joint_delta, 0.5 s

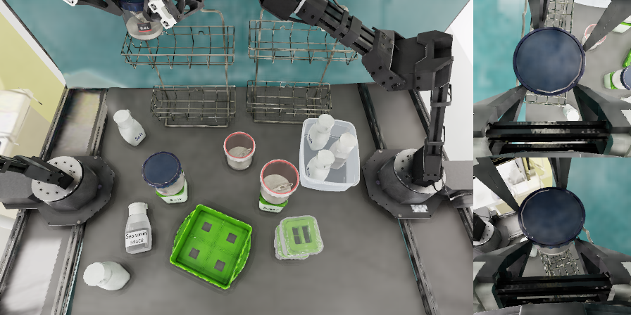R joints -21 29 -51 0 52 0, 237 151 394, 30 82 -49, 93 -35 -2, 56. L joints 63 -15 -7 -29 89 55, 248 221 403, 7 -60 -80, -100 -6 -5, 62. Camera -258 -1 701, 45 0 -89, -2 -100 -1

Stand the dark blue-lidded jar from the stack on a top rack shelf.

R495499519506486493497 L506514519489498509489
